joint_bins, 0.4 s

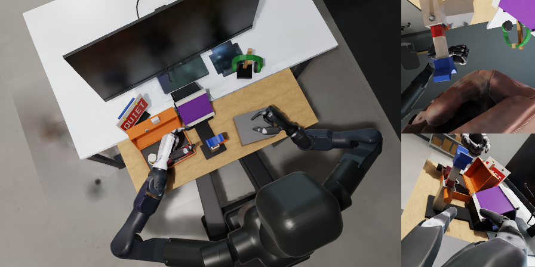R joints -25 -60 68 -19 8 -18 -53, 352 -149 170, 28 94 -18, 86 -16 49, 32, tips 16 92 171, 17 140 186, 0 92 117, -19 97 120, -36 104 117. L joints -35 60 -49 -22 -36 5 13, 404 106 218, -5 -98 -19, 98 -8 17, 53, tips -5 85 166, -4 154 177, 10 97 113, 24 100 112, 41 104 109. Camera 177 167 1456, 18 -8 -98, -44 -90 0

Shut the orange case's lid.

162 113 91 127 131 103 127 104 128 128 128 128 128 128 128 128 128 128 128 128 128 128 128 102 141 127 160 139 119 89 159 128 128 128 128 128 128 128 128 128 128 128 128 128 128 128
